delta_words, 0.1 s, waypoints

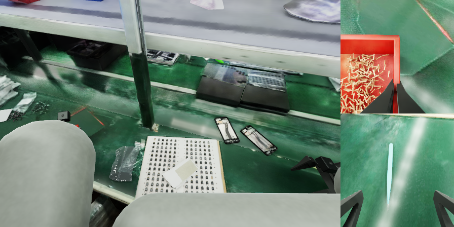R 451 598 238, -75 67 1, 1 -1 100, 88. L -442 628 465, -17 75 64, 97 0 25, 2. Base. Camera 683, -1 72 69, 100 1 0

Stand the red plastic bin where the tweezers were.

R right 1 tipaway 0 open 2 L right 1 up 4 away 1 tipaway 0 close 2 B500500500
